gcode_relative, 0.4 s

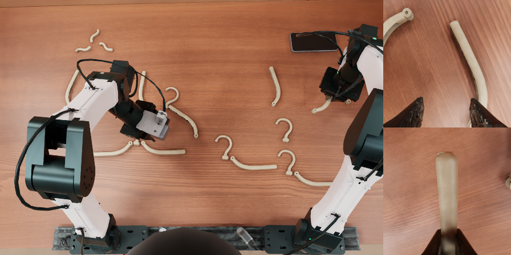R 392 -367 53, -2 0 -100, -44 -90 1, 11. L 287 138 60, -18 -45 -87, -91 42 -3, 39. Camera 13 11 930, 31 3 -95, 0 -100 -3

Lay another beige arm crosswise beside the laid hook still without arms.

T1 G91 G1 X-46.7 Y14.3 Z-2.7 A0.6 B0.1 C-16.2 S0.0
T2 G91 G1 X28.5 Y-15.2 Z-2.1 A0.7 B-0.4 C-2.4 S39.6
